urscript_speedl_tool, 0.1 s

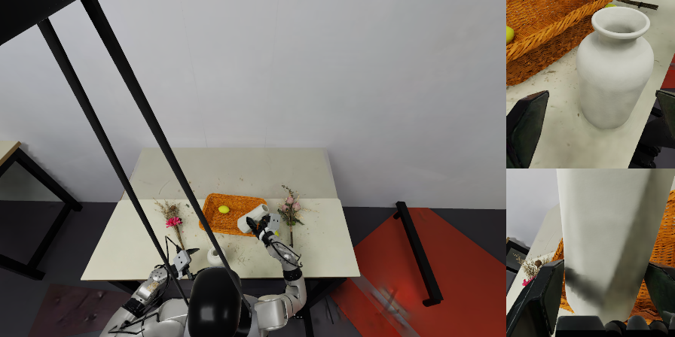R 25 846 437, -49 31 82, 74 64 20, 59. L -178 907 296, 77 36 52, 56 0 -83, 80. Camera 1014, 2 76 64, 100 -2 0

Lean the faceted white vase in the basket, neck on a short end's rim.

speedl(in_tool([0.008, 0.041, 0.081, -0.42, -0.04, 0.28]), a=5) # right
rq_move(114) # right
speedl(in_tool([-0.001, 0.010, 0.004, -0.01, -0.05, 0.02]), a=5) # left
rq_move(1) # left
